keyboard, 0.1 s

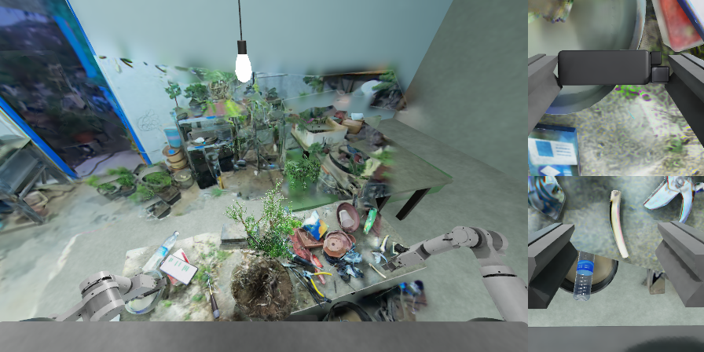R 566 829 325, -9 98 16, 86 -1 50, 52. L -448 837 219, -9 97 20, 90 -1 43, 66. Base. Camera 952, 0 68 73, 100 0 0

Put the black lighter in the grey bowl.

R> x1 L> a20 f4 w2 k2 q1 x10
